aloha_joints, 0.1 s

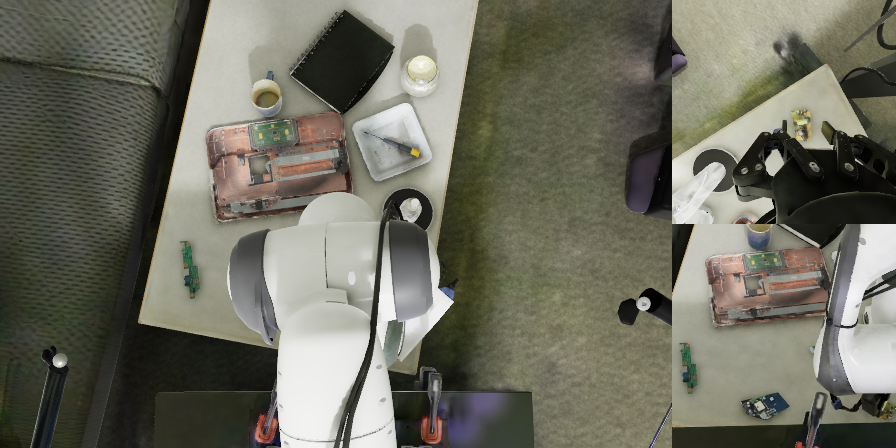R joints 6 74 -7 -127 9 192 -53, 302 -81 38, -17 -18 -97, -73 68 0, 63. Camera 265 20 1470, 15 0 -99, 0 -100 0
[0.104, 1.284, -0.126, -2.223, 0.157, 3.355, -0.928, 0.72]

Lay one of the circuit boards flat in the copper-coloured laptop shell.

[0.102, 1.326, -0.123, -2.183, 0.157, 3.359, -0.923, 0.72]
